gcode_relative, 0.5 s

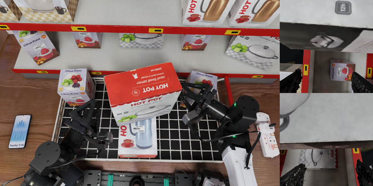R 289 -143 308, 59 81 -7, 7 3 100, 63. L 214 146 314, 91 -40 -5, -6 -3 -100, 62. Camera 21 4 864, 41 0 -91, 3 -100 1

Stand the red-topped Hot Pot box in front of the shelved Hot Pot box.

T1 G91 G1 X11.6 Y16.8 Z-3.3 A0.1 B0.8 C0.7 S61.8
T2 G91 G1 X17.6 Y-10.1 Z-0.7 A-0.1 B0.4 C-0.5 S61.8
